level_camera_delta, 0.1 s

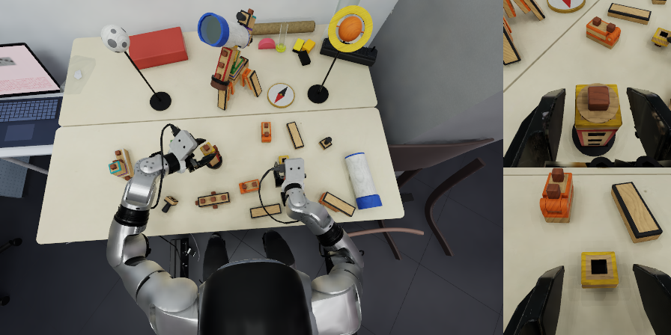R 105 656 193, -9 51 86, 99 0 10, 52. L -123 573 214, 67 51 53, 62 1 -79, 47. Camera 703, 0 96 27, 100 0 0

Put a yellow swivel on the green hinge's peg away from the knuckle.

R500500500500500500499 L500500500500500500501
